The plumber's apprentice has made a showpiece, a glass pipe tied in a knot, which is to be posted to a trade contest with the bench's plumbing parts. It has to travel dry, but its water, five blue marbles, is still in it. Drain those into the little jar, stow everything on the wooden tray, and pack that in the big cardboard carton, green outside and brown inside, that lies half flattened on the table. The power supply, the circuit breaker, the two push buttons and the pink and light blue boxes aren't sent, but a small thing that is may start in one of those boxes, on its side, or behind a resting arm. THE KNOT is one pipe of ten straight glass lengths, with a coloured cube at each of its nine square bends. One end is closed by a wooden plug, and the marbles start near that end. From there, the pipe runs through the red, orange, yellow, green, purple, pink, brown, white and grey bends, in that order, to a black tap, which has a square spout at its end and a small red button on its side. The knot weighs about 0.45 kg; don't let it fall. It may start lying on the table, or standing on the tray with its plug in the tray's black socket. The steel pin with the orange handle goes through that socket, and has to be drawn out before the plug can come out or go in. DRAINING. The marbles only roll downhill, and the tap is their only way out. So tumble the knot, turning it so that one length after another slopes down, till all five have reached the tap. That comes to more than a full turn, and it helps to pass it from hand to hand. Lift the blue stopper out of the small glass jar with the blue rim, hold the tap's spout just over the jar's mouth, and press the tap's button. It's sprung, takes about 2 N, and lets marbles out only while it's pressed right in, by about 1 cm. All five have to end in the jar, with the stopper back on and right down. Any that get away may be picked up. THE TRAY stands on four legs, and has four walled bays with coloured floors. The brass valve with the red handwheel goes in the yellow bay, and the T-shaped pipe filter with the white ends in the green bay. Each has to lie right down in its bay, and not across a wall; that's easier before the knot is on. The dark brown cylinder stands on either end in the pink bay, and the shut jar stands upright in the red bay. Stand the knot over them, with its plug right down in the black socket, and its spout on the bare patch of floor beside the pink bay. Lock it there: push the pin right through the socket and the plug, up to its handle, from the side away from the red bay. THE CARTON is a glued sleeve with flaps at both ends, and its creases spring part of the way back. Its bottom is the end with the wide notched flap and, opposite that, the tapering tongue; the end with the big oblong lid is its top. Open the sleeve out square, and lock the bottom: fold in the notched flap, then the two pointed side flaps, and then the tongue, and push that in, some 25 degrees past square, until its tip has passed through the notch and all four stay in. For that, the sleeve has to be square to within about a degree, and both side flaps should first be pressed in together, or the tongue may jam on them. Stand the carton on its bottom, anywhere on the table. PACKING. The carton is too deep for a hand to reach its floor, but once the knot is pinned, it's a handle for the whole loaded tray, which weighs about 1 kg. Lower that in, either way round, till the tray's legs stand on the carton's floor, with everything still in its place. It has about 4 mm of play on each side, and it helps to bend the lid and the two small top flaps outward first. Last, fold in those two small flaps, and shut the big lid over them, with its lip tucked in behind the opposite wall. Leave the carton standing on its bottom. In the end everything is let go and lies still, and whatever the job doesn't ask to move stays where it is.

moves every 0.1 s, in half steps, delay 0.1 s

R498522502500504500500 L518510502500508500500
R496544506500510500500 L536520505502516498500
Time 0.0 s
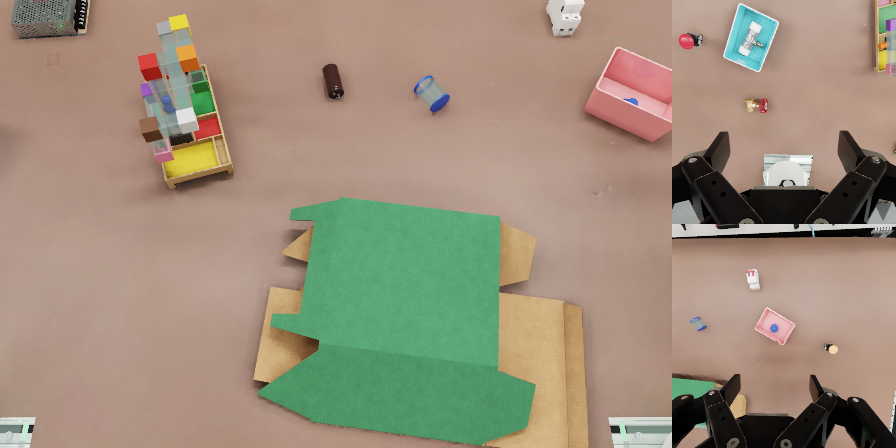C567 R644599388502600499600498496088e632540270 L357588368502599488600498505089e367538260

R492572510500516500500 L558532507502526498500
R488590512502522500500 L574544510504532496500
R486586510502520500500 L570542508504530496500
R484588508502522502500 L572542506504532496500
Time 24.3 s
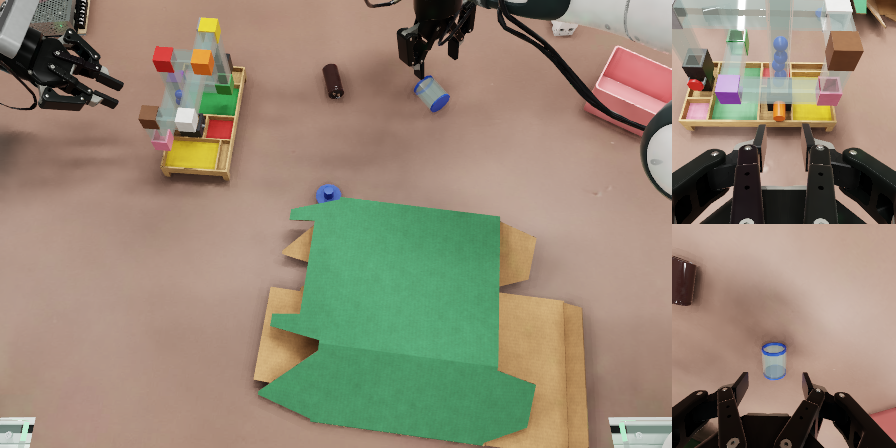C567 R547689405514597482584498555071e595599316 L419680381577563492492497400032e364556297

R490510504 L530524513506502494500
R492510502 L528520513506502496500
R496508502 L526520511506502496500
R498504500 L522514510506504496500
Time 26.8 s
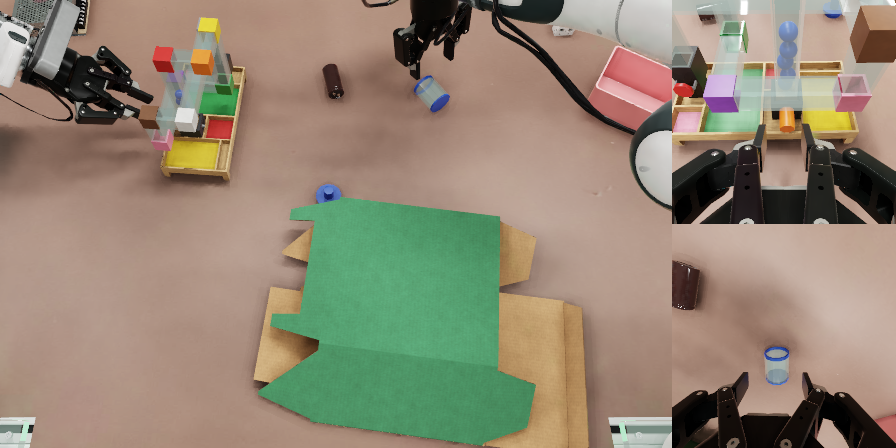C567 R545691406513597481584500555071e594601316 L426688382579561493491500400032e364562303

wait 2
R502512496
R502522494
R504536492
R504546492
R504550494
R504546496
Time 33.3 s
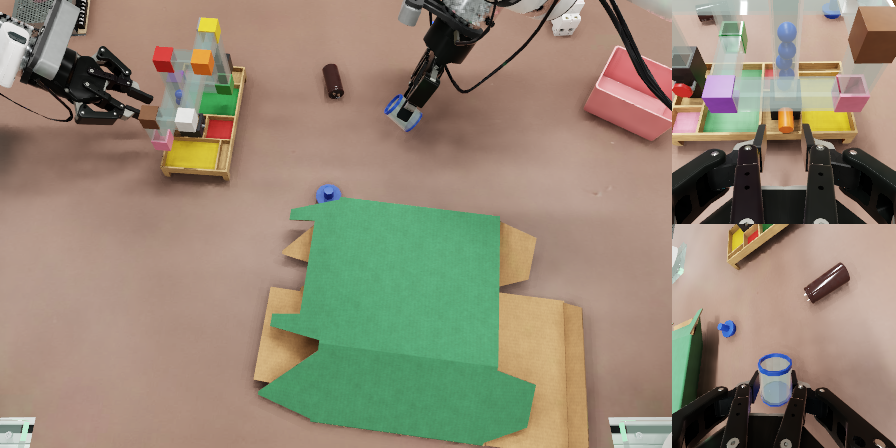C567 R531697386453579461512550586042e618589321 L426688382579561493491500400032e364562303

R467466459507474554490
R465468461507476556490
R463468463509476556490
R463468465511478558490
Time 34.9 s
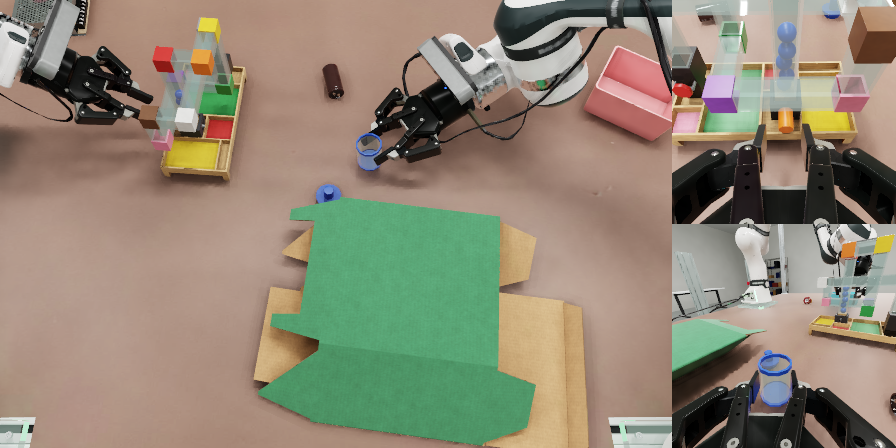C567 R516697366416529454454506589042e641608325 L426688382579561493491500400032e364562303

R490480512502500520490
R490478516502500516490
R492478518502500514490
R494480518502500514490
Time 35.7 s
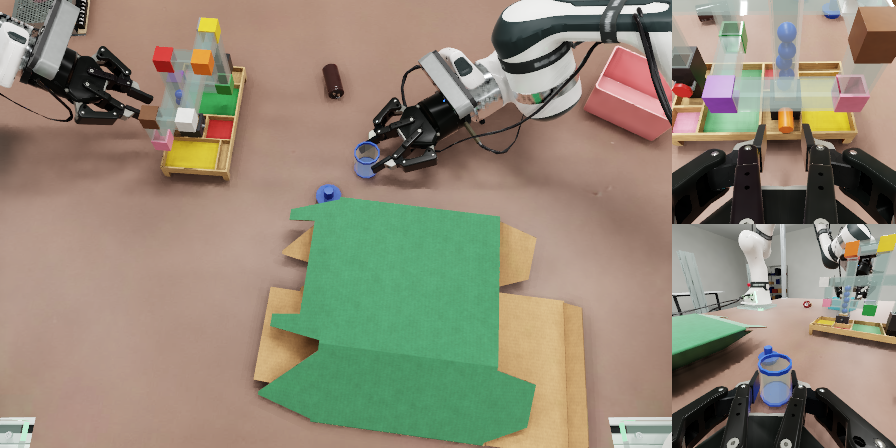C567 R515700366414526455454503589042e642613326 L426688382579561493491500400032e364562303

R494474516502498510490
R494474516502498510490
R494474514502498510490
R494476510500498508490
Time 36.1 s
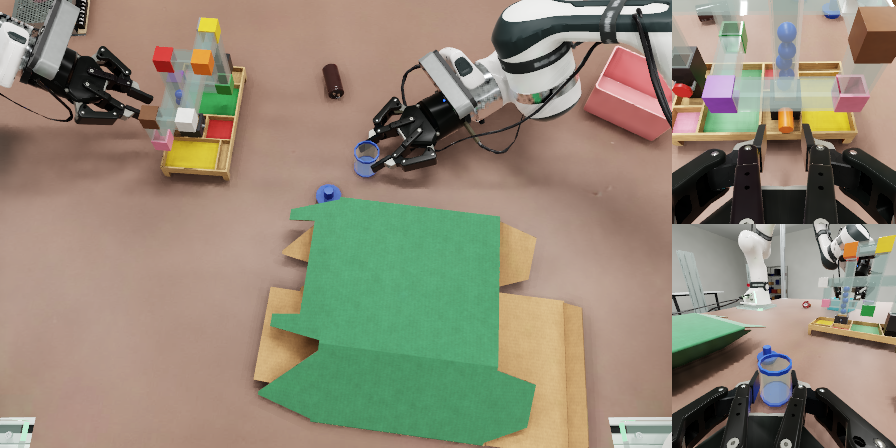C567 R515700367414525456455502589042e642614326 L426688382579561493491500400032e364562303

R496482506500498506490
R498490502
R498496500
hold
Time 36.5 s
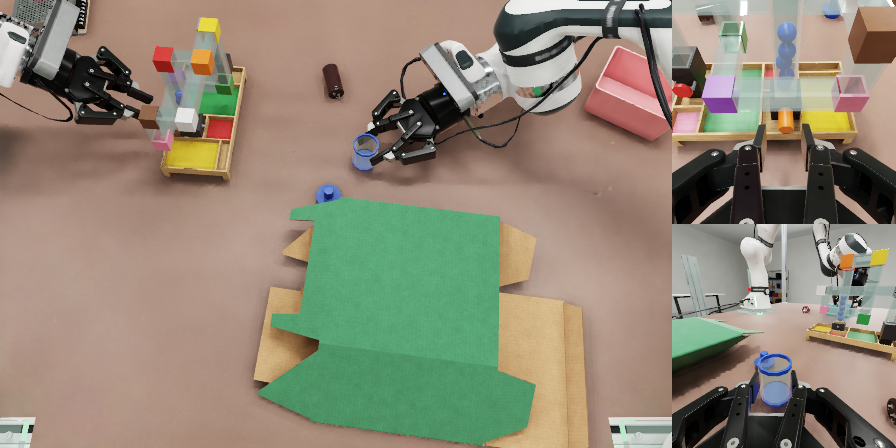C567 R515697368414523455454501589042e642614326 L426688382579561493491500400032e364562303

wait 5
R502504498
R502506498
R502510498
R502516498
R502520500
R502524500
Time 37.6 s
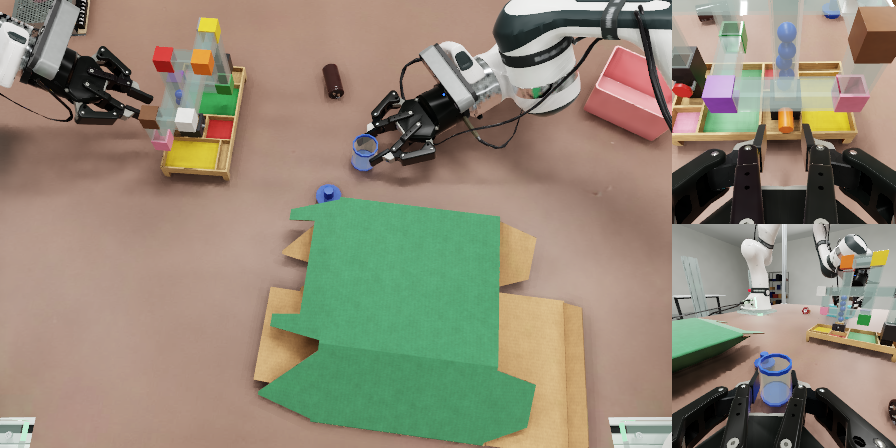C567 R514698368414522455454501589042e642615326 L426688382579561493491500400032e364562303

R502526500
R502524500
R502520500
R502516500
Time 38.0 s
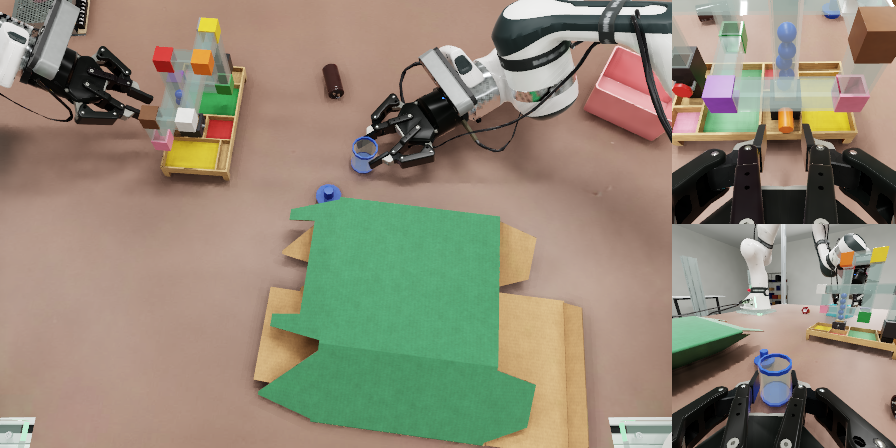C567 R514700368413521455454501589042e642617326 L426688382579561493491500400032e364562303

R502512500
R504512500
R504510500502500498520
R504508498502500498520
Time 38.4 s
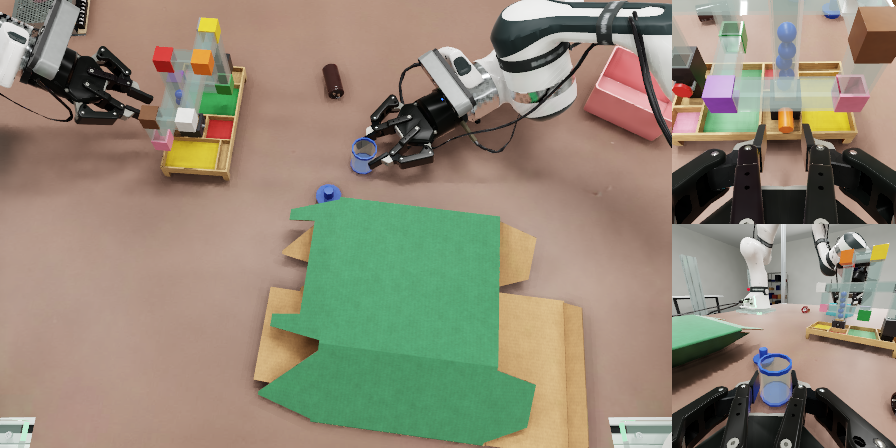C567 R514701368413522455454501589042e641617326 L426688382579561493491500400032e364562303

R502504498500500498520
R502502498500500500516
hold
hold
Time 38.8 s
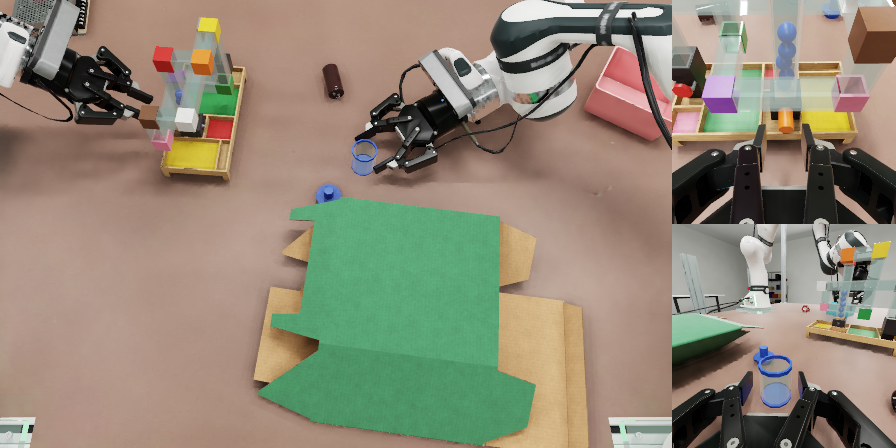C567 R514701368413522455454501589061e641617326 L426688382579561493491500400032e364562303

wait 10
R502486500
R504474502
R508452504
R512430506
R510414508500502496500
R508404508498504494500
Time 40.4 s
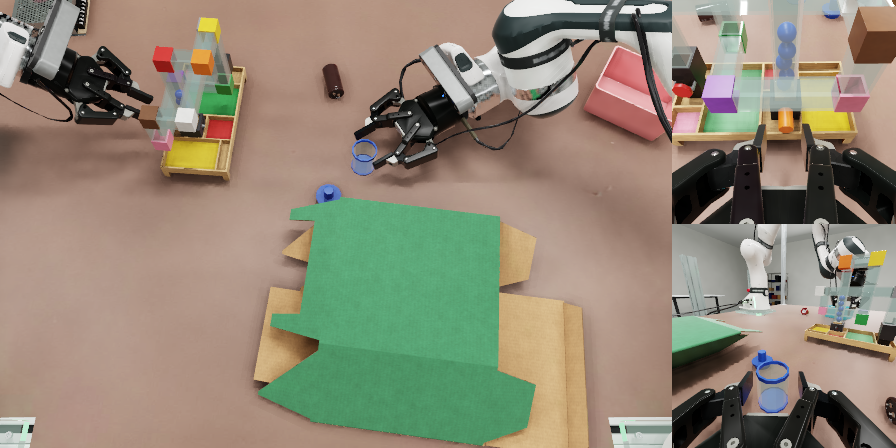C567 R514696369413521456455498589061e642615326 L426688382579561493491500400032e364562303

R486406518498512488500
R463412527498522484500
R441428533498528482500
R429440532496532482500
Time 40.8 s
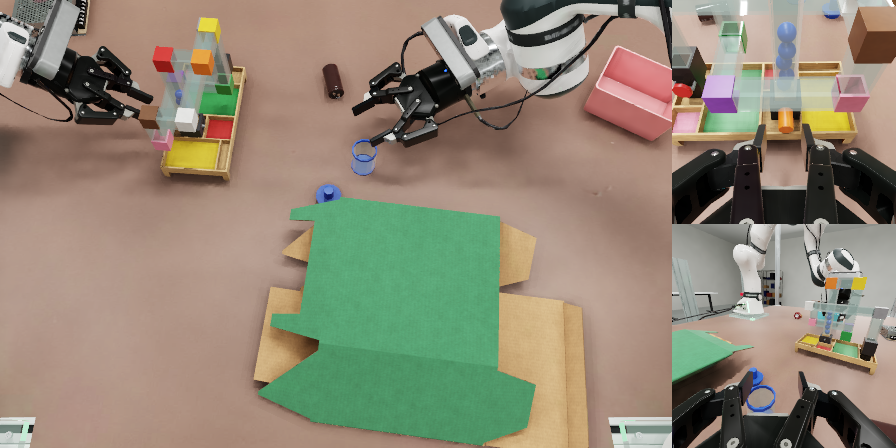C567 R510684374411525463461498592061e643607325 L426688382579561493491500400032e364562303

R425454532496532480500
R421460536496534480482
R419462540496534482482
R419460544496534482482
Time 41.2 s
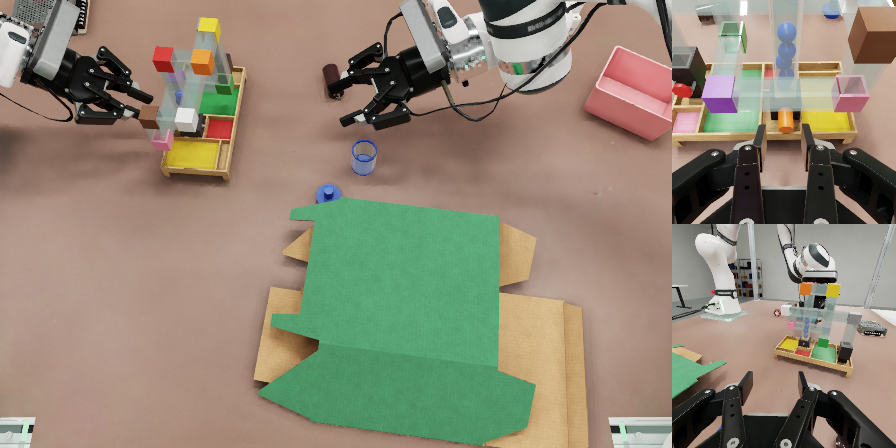C567 R498679380408532477476499597047e637601325 L426688382579561493491500400032e364562303

R419458546496534484500
R417458548496536484500
R417456552496536486500
R439464541496526490500
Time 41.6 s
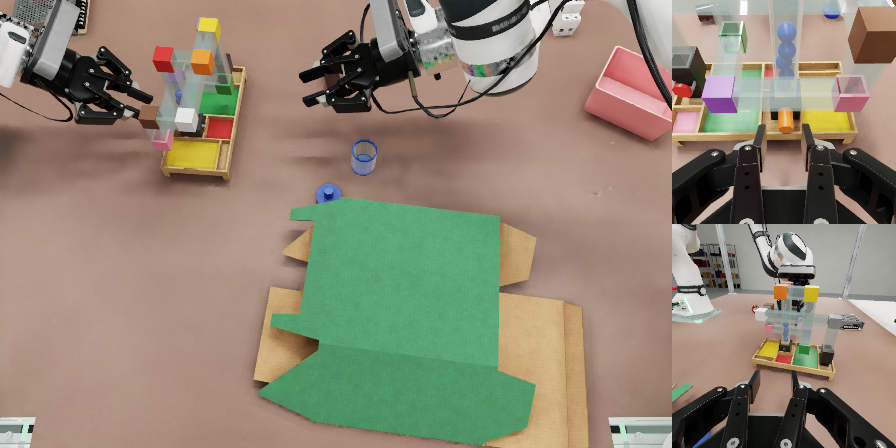C567 R487675385408539492491499600043e629598324 L426688382579561493491500400032e364562303

R443468539496522494500
R451478537496520494500
R455484541494522494500
R455486537494520494500
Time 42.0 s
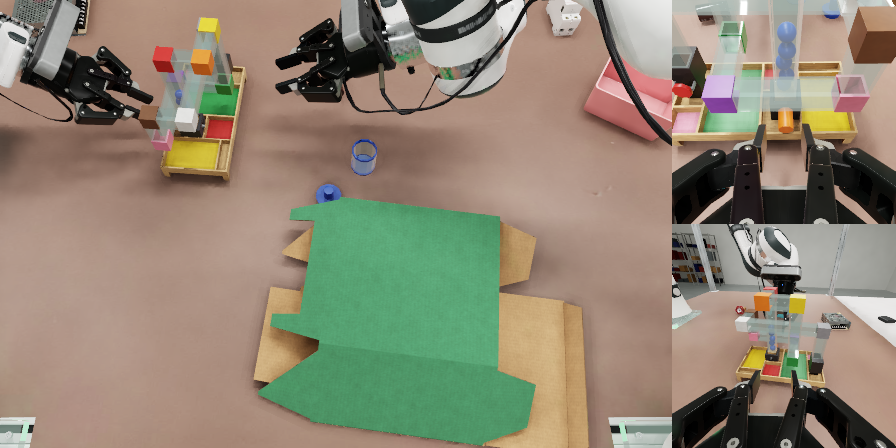C567 R479673389409542500500499600043e620597323 L426688382579561493491500400032e364562303

R461484529496516496500
R465486525496514498500
R471488523496512498500
R476490521494510500500
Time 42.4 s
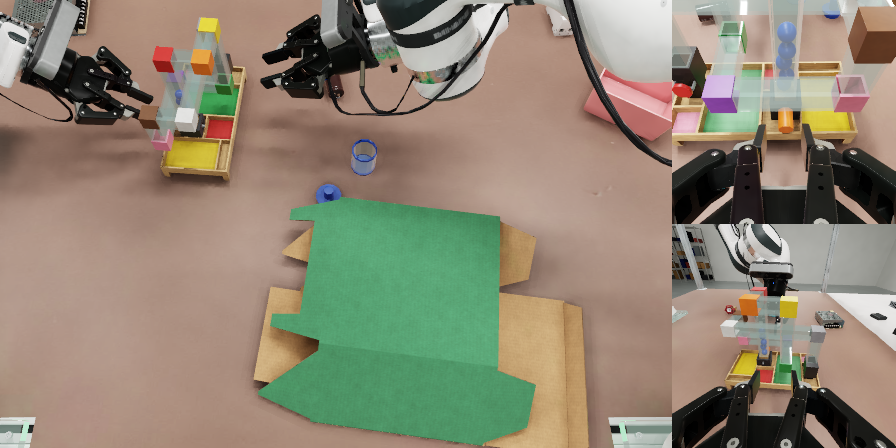C567 R474673391410543504504498600043e615598323 L426688382579561493491500400032e364562303

R476492521494510500500
R476492519494510500500
R474494519494510500500
R474494517494510500500
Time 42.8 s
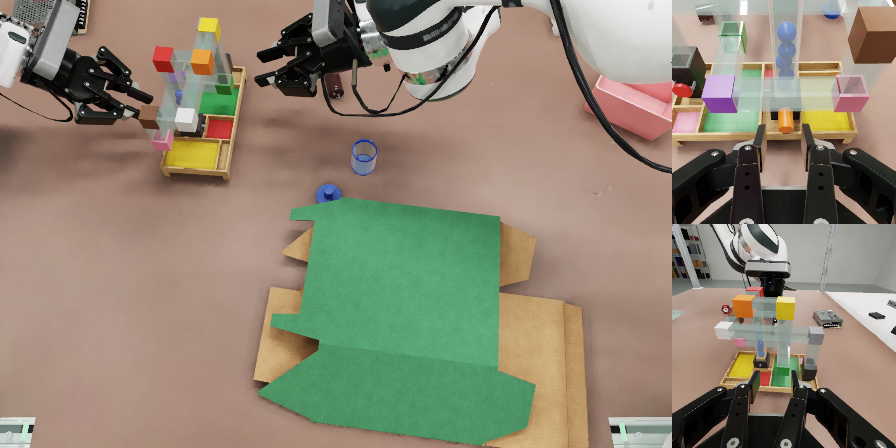C567 R471673391411544505505498600043e612598322 L426688382579561493491500400032e364562303

R480492518494508502500
R484492516494508502500
R488490516494508502500
R492492516494508502500
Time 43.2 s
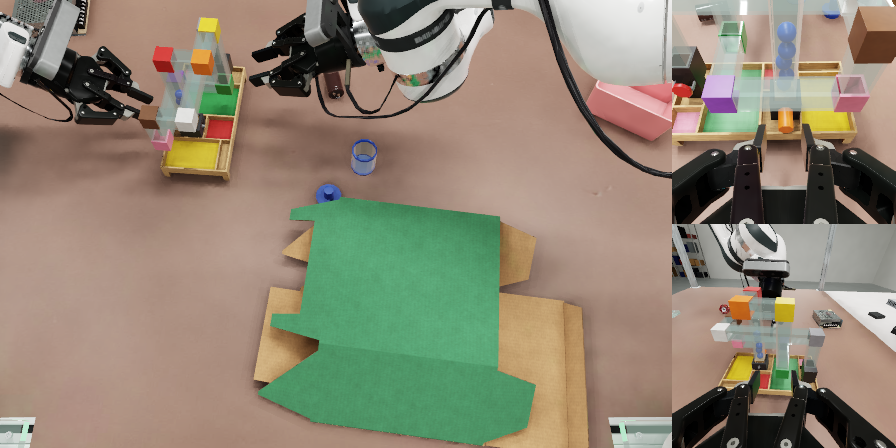C567 R470673392411545506506498600043e610598322 L426688382579561493491500400032e364562303

R492492514494508502500
R490492514494506502500
R490492512496506502500
R492494508
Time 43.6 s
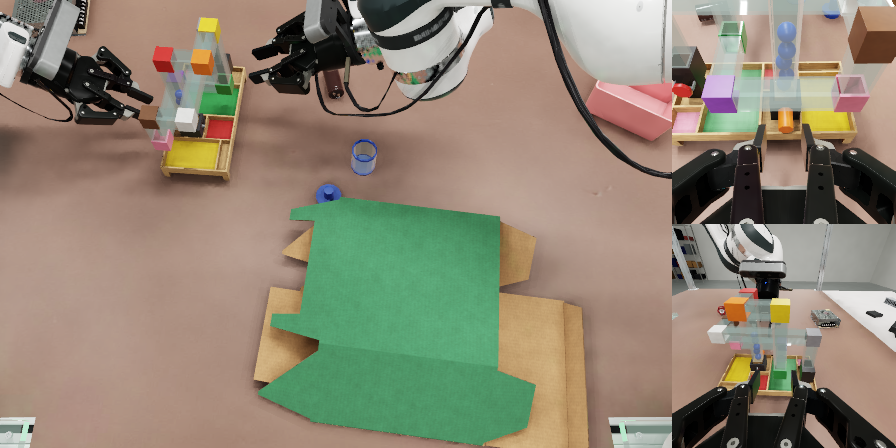C567 R470673393411544507508500600043e610598322 L426688382579561493491500400032e364562303

R494496504
R500500500
hold
R504502500
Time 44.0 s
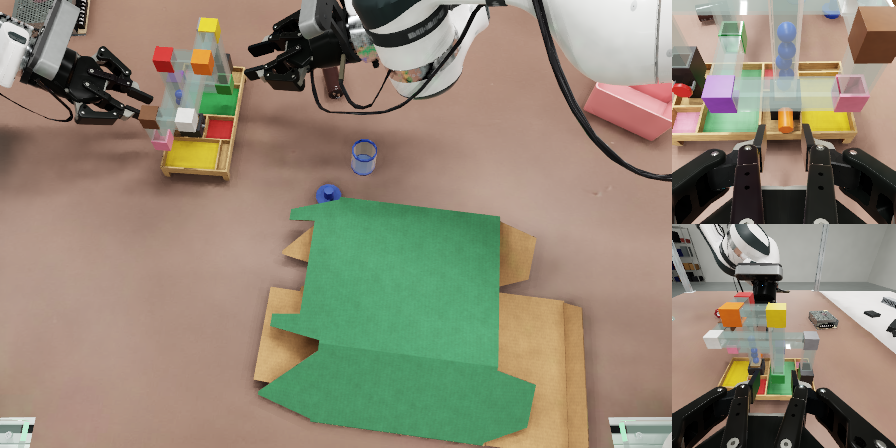C567 R469672394411544508509500600043e608599321 L426688382579561493491500400032e365562303

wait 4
R490506500 L504506500
R478512500 L510510498
R458520503 L518516498
R442526505 L524522497
R448524507 L520522498
R448522507 L522528500
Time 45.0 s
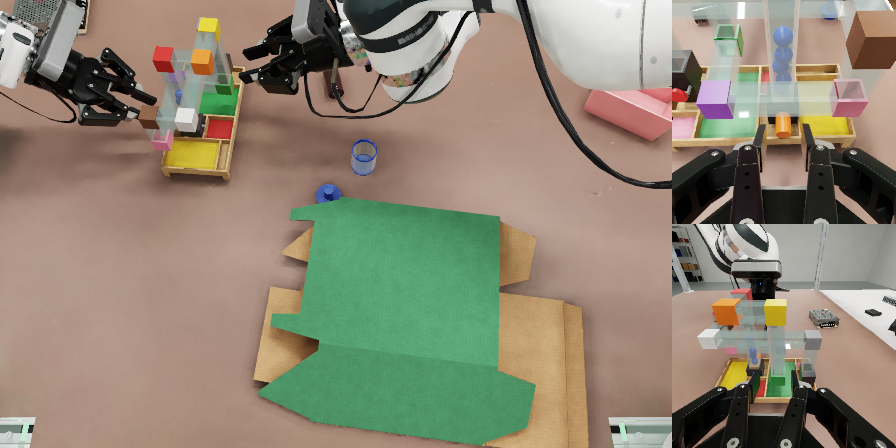C567 R464675393411544508510501600043e604602321 L428689381578562492490500401032e365562303

R454520509 L522528502
R462516509 L522530504
R466514509 L524528507
R470514507 L524526509500494498500
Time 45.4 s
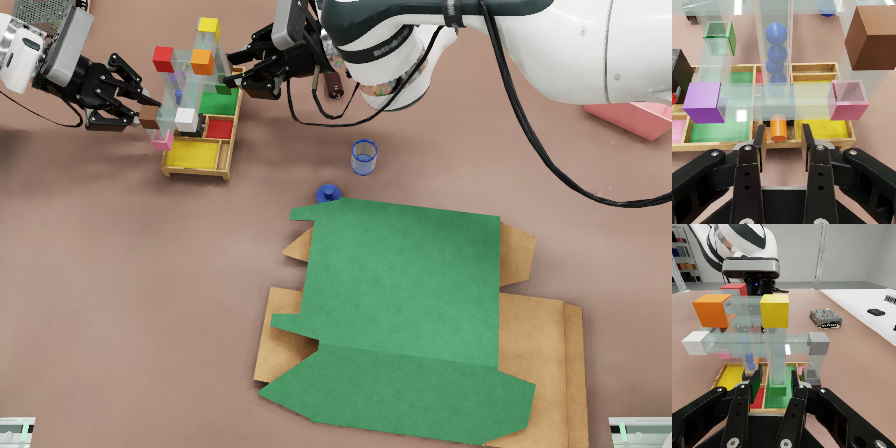C567 R458678394411544509510501599043e598606319 L430691380577563491489499401032e366562304

R472512505 L526524511500494496500
R478510506 L524520511500494496500
R480510504 L524520513502494496500
R480510504 L524520515502492496500
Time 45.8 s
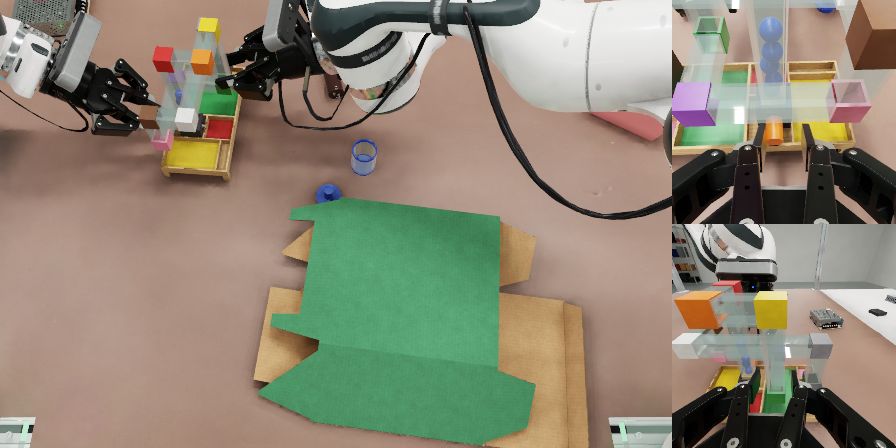C567 R455679395410544509511501599043e594609318 L431693379577563490488499401032e367563305

R484508502 L526518517502492494500
R488506502 L526518515502494494500
R492504500 L522516514502494494500
R494502500 L518514516502494494500
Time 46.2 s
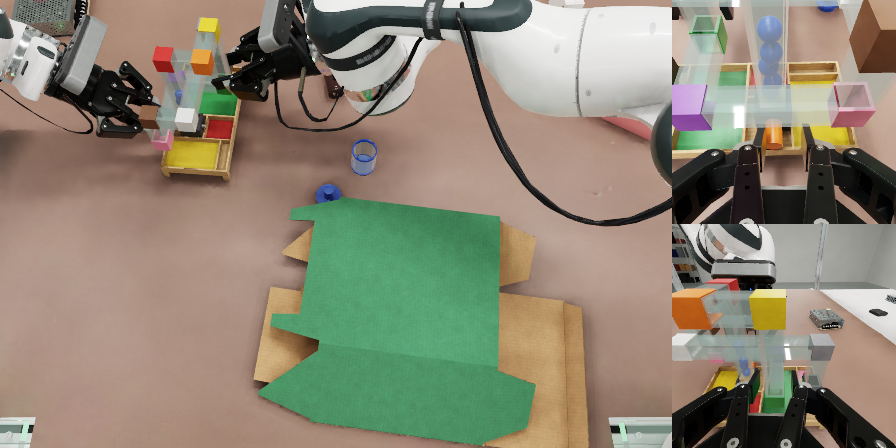C567 R454680395410543509511501599043e593610317 L433694378577564490489499401032e368564305

R494502498 L516512518502494494500
R494502498 L516510518502494494500
R496502498500496498460 L516510518502494494468
R496502500500498500460 L516510518502494494468
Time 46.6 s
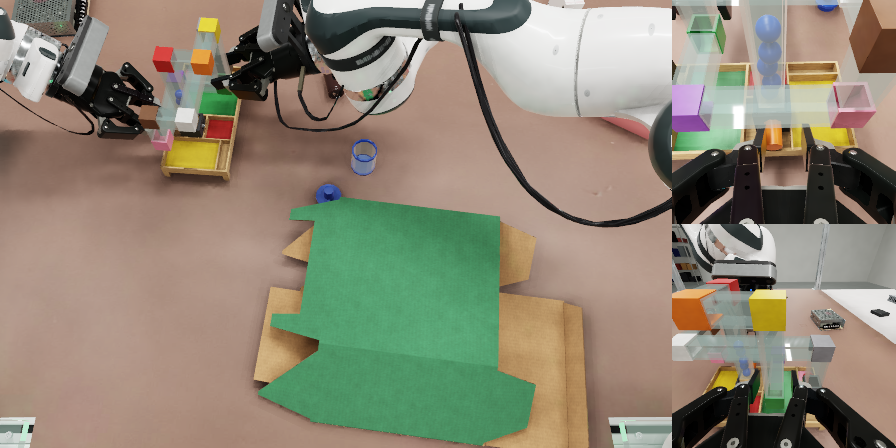C567 R454680395411544508509500600043e593610317 L433694378577563491489499401032e368564305

R498502500500498500460 L514510516502494494468
R498502500500500500471 L510512506502498496484
R500502502500500500475 L508516500502500498492
R500502500500500500475 L508516500502500498493
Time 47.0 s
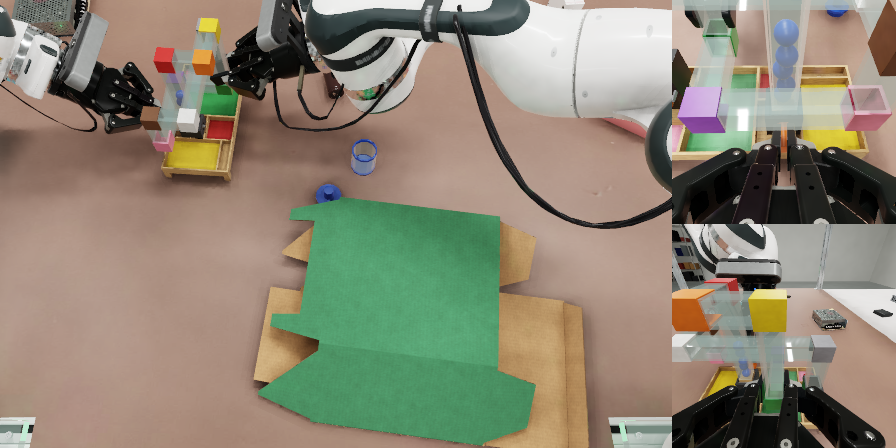C567 R453680395410544507508500600024e592611317 L434694381578562493492499400007e368564306

R500502500500500500475 L508516500502500498493
L508516500502500498493
L508516500
L508516500
L508516500
L508516500
L508516500
L508516500
L508516500
L508516500
L508516500
L508516500
L508516500
L508516500
L508516500
L508516500
L508516500
L508516500
L508516500
L508516500502500498522
L508516500502500498522
L508516500502500498522
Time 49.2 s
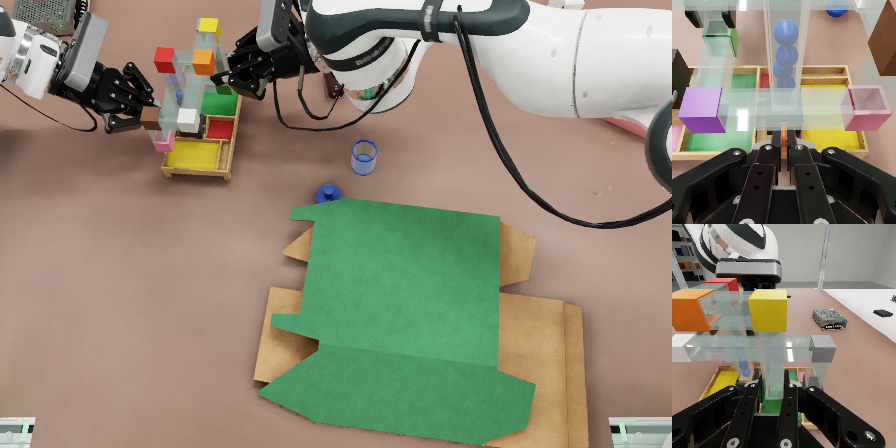C567 R453680395411544507508500600024e592611317 L434694380578562493492499400017e368565306

L506514502502500498512
L502504506
L498494508
L496488508
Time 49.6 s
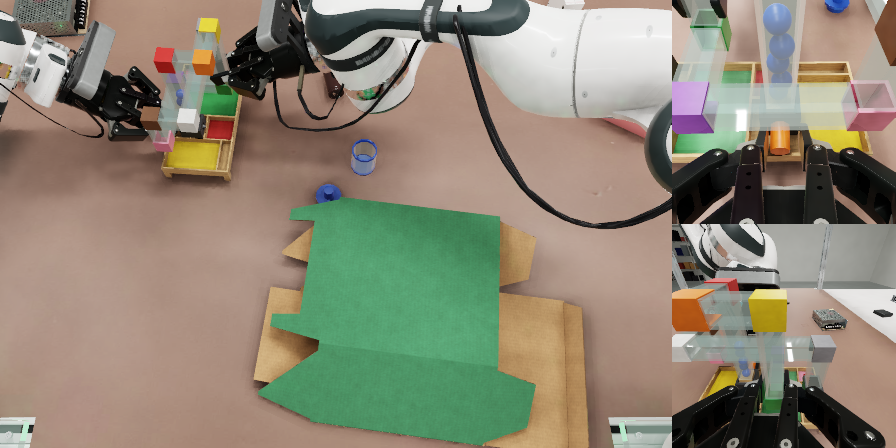C567 R453680395411544507508500600024e592611317 L435697380578562493492499400029e368566307

L494488506
L494492500
L496494496
L498494494
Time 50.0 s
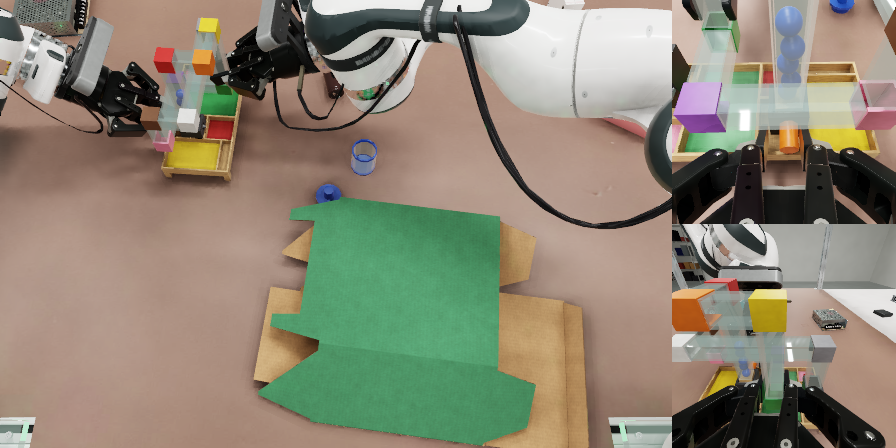C567 R453680395411544507508500600024e592611317 L435696382578562494492500400029e367566308

L500496492
L500500492
L500502492
L500506492
L500506492
L500506492
L500506492
L500506492
L500506492
L500504494
L500502496
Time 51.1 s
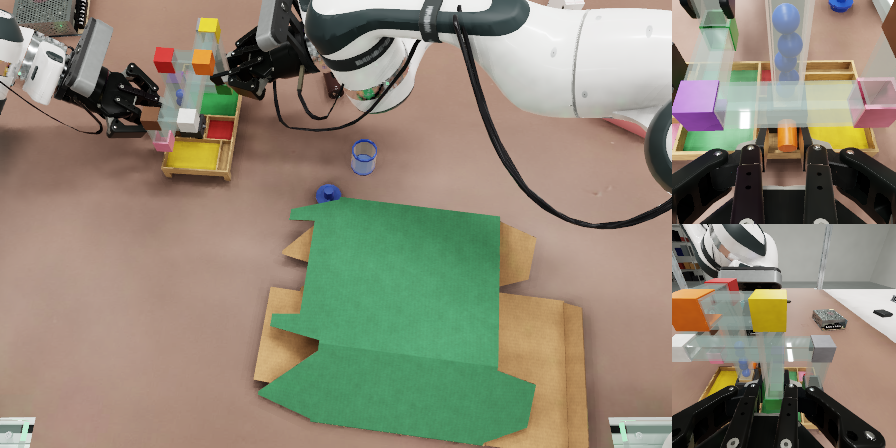C567 R453680395410544507508500600024e592611317 L434697381578562493492500400029e367566308

hold
hold
hold
L500500502500500500472
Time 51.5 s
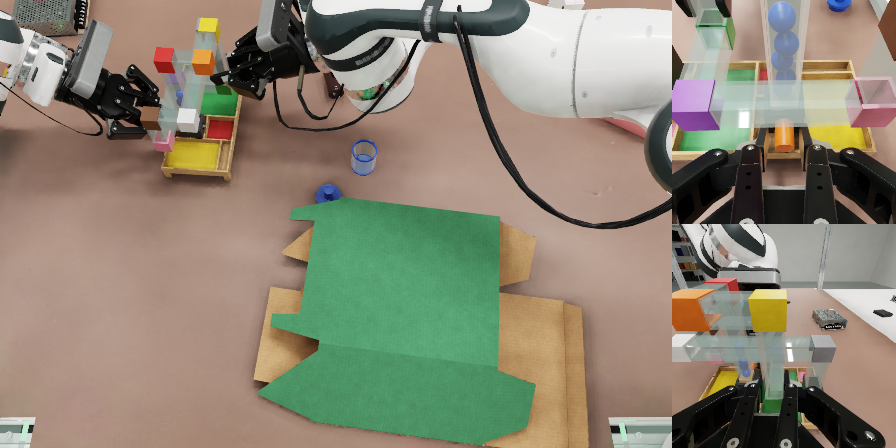C567 R453680395410544507508500600024e592611317 L435697380578562493492500400029e367566308

L500500502500500500472
L500500502500500500472
L500500502500500500484
L500500502500500500485
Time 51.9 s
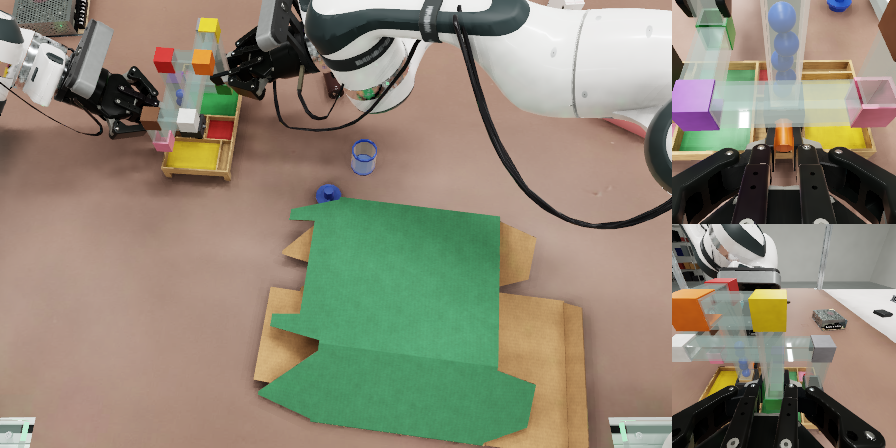C567 R453680395410544507508500600024e592611317 L434697380578562493492500400016e367566308

L500500502500500500485
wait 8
L496500502
L490500502
L482500504
L476500503
L468500503
L466500505
L470500503
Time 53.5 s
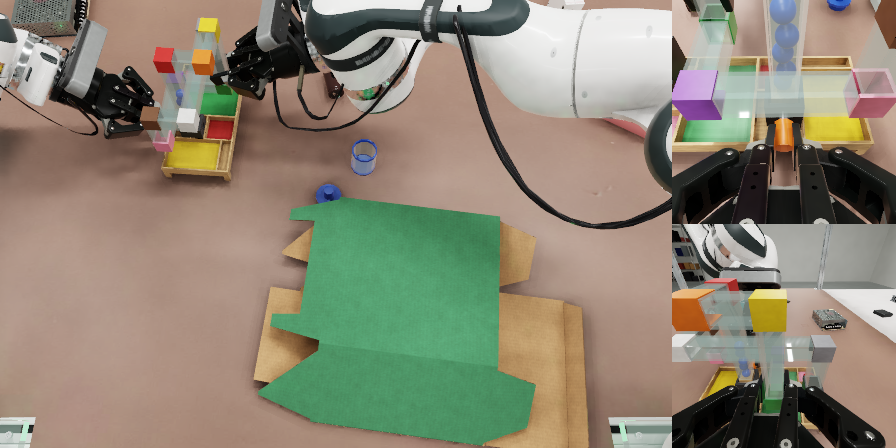C567 R453680395410544507508500600024e592611317 L432697381579561493492499400016e366566308

L470502503
L472500503
L472500503
L470500503
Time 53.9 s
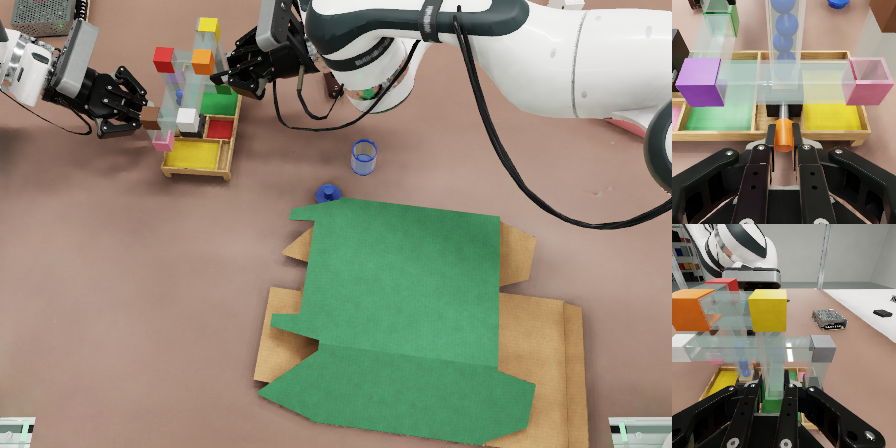C567 R453680395410544507508501600024e592611317 L429697381579560494493500400016e365566308

L470500503
L474500503
L478500502
L482500502
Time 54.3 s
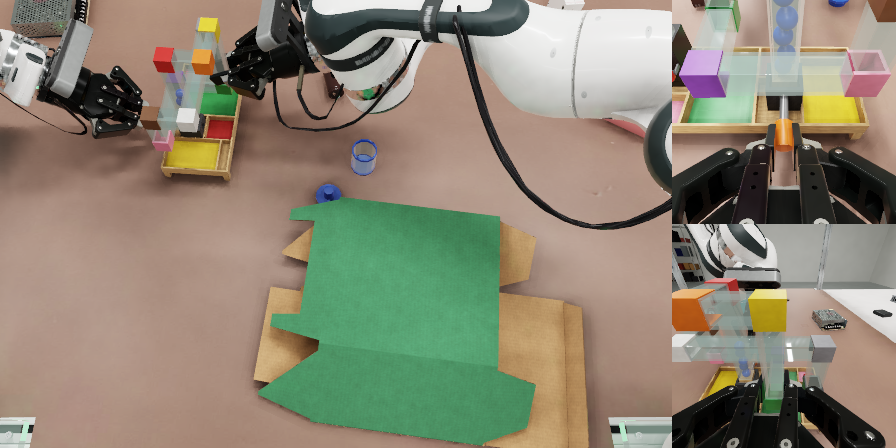C567 R453680395410544507508501600024e592611317 L428697381580560494493500400016e365566308

L484500502
L484500502
L484500502
L486500502
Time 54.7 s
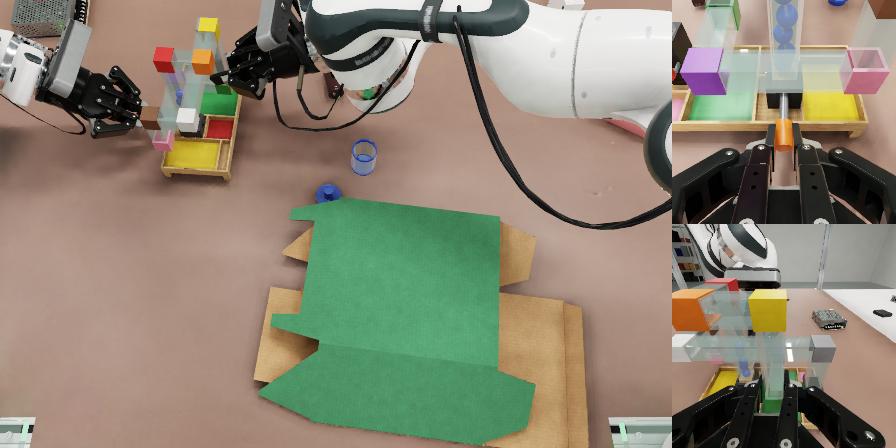C567 R453680395410544507508501600024e592611317 L427697381579561494492500400016e364566308

L492500502
hold
hold
L506500496
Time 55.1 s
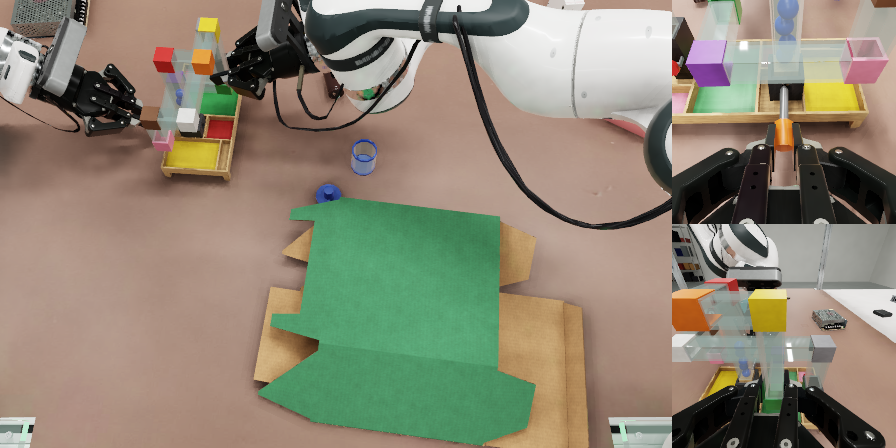C567 R453680395410544507508501600024e592611317 L425697382579561494491501400016e364566307

L506500496
L506500496
L506500496
L504500496
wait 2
